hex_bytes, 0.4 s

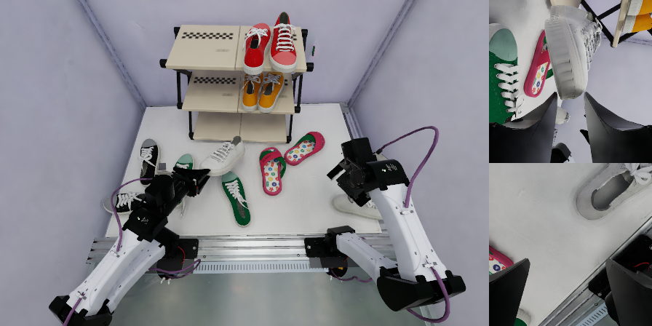R 335 658 282, 34 87 36, 62 7 -78, 87. L -147 647 333, 38 34 86, 19 -94 29, 29. Camera 849, -1 86 50, 100 1 0

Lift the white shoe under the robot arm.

87E8C9949622804AFB0008D47C97E77E6A1B73CFF0
